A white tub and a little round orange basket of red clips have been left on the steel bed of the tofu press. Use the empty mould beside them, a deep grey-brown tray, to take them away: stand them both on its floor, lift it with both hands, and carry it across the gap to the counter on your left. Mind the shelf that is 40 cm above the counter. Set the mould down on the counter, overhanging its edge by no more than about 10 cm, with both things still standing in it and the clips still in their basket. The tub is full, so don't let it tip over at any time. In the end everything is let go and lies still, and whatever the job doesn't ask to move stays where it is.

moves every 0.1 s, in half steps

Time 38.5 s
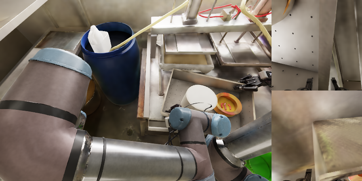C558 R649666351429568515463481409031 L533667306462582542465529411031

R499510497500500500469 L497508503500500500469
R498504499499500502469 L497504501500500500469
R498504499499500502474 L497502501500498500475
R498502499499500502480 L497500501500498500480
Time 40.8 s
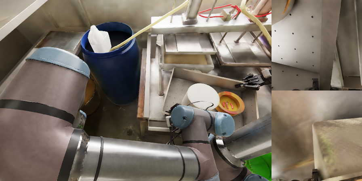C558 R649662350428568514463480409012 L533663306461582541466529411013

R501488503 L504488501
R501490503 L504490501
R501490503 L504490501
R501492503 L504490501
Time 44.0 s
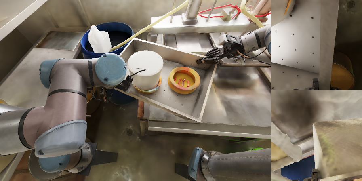C558 R573616365431569523452481414013 L452616335468583546454529416013

R301458540502516501490 L286462613502518501490
R294468535501514503490 L284470595502514501490
R289474532501512503490 L282478582502512501490
R284486528501508503490 L279488560502508501490
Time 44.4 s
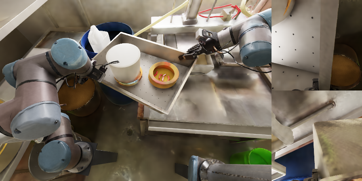C558 R548611369432568527447481417013 L426612348471583548449529419013

R280496525 L276498542
R277512521500500500490 L279512518502500501490
R277524517500496500490 L279522497500496500490
R277536515500492500490 L284538477500492500490
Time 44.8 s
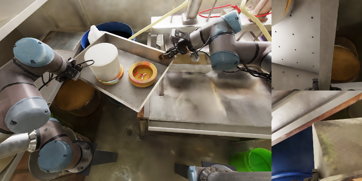C558 R522612372432568527447480418013 L399612351471583548448529420013

R276548513500488500490 L287548461500488500490
R280564514502486501490 L292564453502486501490
R282576514502486501490 L298576448502484501490
R289590519502486501490 L304590456502486501490
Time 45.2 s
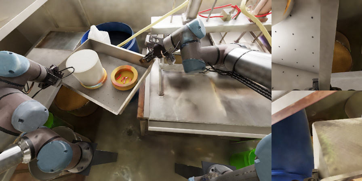C558 R495619373431568524451480415012 L374620346468583547453529417013

R294600523502488501490 L307602464502486501490
R299610527502490501490 L312610481500490500490
R303616532502492501490 L314616494500492500490
R306616537 L313616510
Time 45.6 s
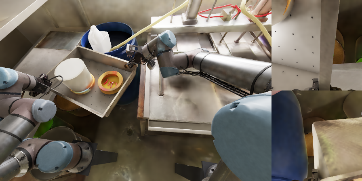C558 R471632377430568520455480413012 L351632344466583545457529414013

R306614542 L312614525
R306604544503500499490 L307606540
R303596545 L303598551502502501490
R299582546502506501490 L297582564503506499490
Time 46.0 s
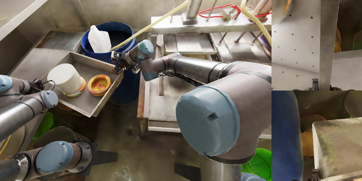C558 R448645382430568520456480413013 L328645348466583544458528414013

R297570543502506501490 L290570572504508499490
R292556539500510500490 L286556577503510499490
R290544534502510501490 L281546580502512501490
R288532527500512500490 L279534579502512501490
